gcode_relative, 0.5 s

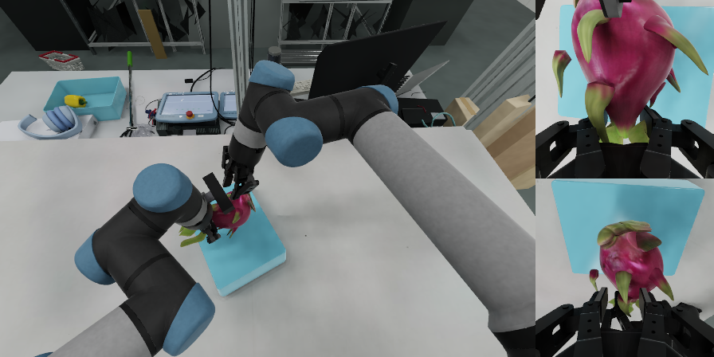R 496 51 299, -23 35 -91, -88 -47 4, 36. L 438 118 216, 19 -6 -98, -85 -50 -13, 39. Camera 191 -10 812, 54 -5 -84, -6 -100 2

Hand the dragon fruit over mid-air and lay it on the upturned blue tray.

T1 G91 G1 X-3.9 Y6.2 Z-16.8 A-0.2 B-0.1 C0.1 S35.8
T2 G91 G1 X0.0 Y0.0 Z0.0 A0.0 B0.0 C0.0 S0.0
